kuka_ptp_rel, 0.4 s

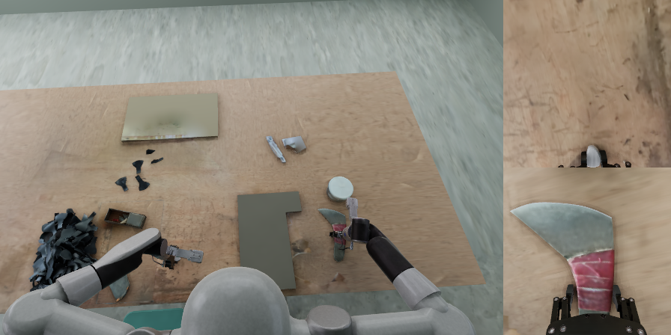R joints 31 86 -56 -102 127 43 -43, 337 -440 16, 16 -5 -99, -26 -97 1, 57. L joints -95 68 127 -115 -12 31 -51, 294 279 13, -1 -6 -100, -98 19 0, 20. Camera 80 -37 1216, 46 -3 -89, -7 -100 0

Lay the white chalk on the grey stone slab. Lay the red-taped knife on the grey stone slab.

R: PTP_REL {A1 0.24, A2 0.65, A3 0.17, A4 -0.32, A5 0.54, A6 0.41, A7 0.21}
R: GRIP(16.3)
L: PTP_REL {A1 -1.17, A2 0.78, A3 -0.12, A4 -1.03, A5 0.26, A6 0.29, A7 -1.36}
L: GRIP(0.0)
